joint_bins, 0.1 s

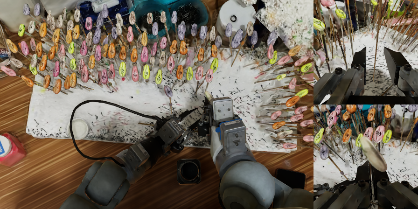R joints -78 53 -13 124 45 -24 51, 359 -113 248, 74 8 -67, 10 -100 -1, 3. L joints 76 -72 4 -87 -1 -6 18, 345 -96 170, 54 -77 -33, -82 -58 0, 25. Camera 112 26 1210, 25 -2 -97, -8 -100 0

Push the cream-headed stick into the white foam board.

128 128 128 128 128 128 128 0 127 127 129 130 129 128 128 63
